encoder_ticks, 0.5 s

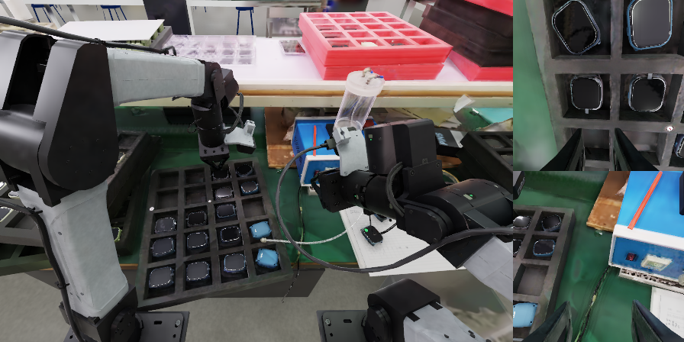R joints 19 39 31 -32 0 0, 240 -148 172, 74 25 -63, 32 -95 0, 47. L joints -21 110 88 -61 -3 59, 364 95 101, 13 0 -99, -98 -17 -12, 25. Camera -62 2 516, 69 -2 -72, -1 -100 1
2264,2487,2406,1687,2053,2053,47,1806,3300,3046,1352,2018,2716,25

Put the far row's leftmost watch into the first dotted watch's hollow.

2264,2487,2406,1687,2053,2053,47,1809,3366,3050,1404,2002,2716,24
